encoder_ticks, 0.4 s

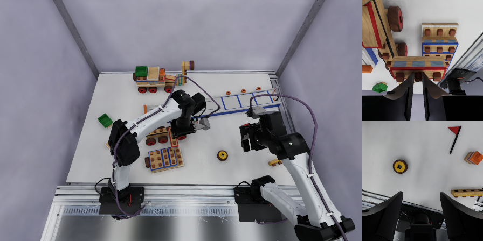R joints 17 47 58 -67 1 0, 177 -255 198, 56 15 -82, 27 -96 2, 66. L joints -50 112 106 -85 -1 28, 231 61 152, 0 2 -100, -98 -21 -1, 13. Camera -173 15 960, 51 2 -86, 1 -100 -2
2236,2583,2710,1291,2061,2047,66,1478,3326,3257,1075,2034,2369,13

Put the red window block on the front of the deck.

2236,2583,2710,1291,2061,2047,66,1382,3296,3096,1249,2047,2270,0
